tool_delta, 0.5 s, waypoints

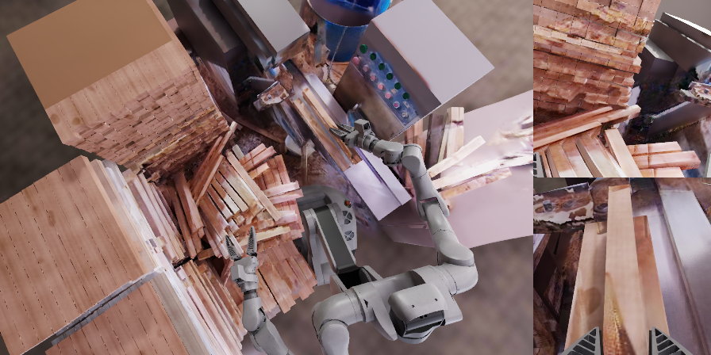R 351 1123 470, -48 64 60, 84 14 52, 34. L -115 1062 -49, -22 33 92, 88 -33 33, 119. Camera 1208, 0 98 18, 100 0 0

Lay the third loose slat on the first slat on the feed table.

R490518513499501500466 L500500500500500500500
